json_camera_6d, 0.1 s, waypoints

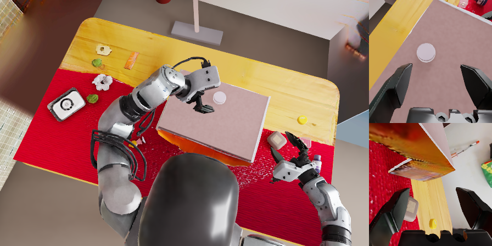R 281 57 698, -40 -72 56, 35 -69 -64, 67. L 69 -69 665, 68 17 72, 14 93 -34, 69. Camera 787, -1 -31 -95
{"right": {"position": [0.281, 0.057, 0.698], "rotation": [-0.849, 0.058, -0.526, 0.348, -0.687, -0.638], "gripper": 0.067}, "left": {"position": [0.069, -0.069, 0.665], "rotation": [0.725, -0.330, -0.605, 0.136, 0.929, -0.344], "gripper": 0.069}}

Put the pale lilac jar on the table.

{"right": {"position": [0.273, 0.058, 0.693], "rotation": [-0.871, 0.218, -0.440, 0.231, -0.608, -0.760], "gripper": 0.067}, "left": {"position": [0.087, -0.086, 0.670], "rotation": [0.733, -0.386, -0.560, 0.244, 0.918, -0.313], "gripper": 0.069}}
